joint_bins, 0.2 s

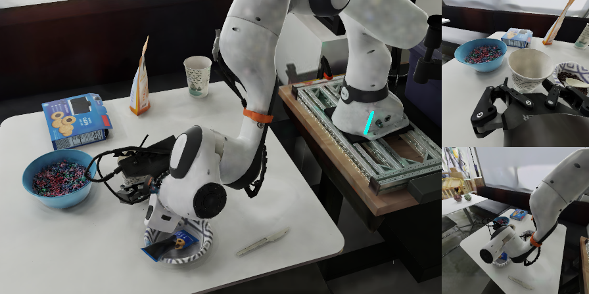R joints 14 50 14 -92 -75 103 -41, 658 86 54, 29 -81 -51, -94 -34 1, 88. Camera 737 934 852, -25 -73 -64, -95 32 1

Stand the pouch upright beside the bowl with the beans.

133 126 132 128 132 122 129 255
